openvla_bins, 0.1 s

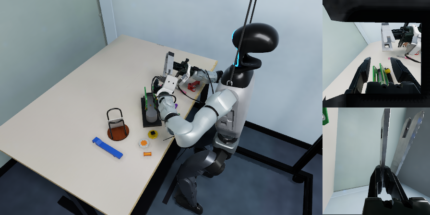R 36 -212 1050, -92 -27 -28, 37 -36 -86, 6. L 3 -114 969, -8 -66 75, 89 29 35, 48. Camera 843, 1 -69 -73

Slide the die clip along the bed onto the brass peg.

125 130 124 130 126 130 0 128 128 128 128 128 128 156
